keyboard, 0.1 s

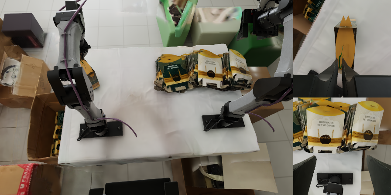R 448 554 537, -4 86 52, 100 0 7, 87. L -285 671 501, -35 91 21, 77 16 62, 6. Camera 872, 3 91 41, 100 -3 0

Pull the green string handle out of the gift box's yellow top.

L> r1 x6
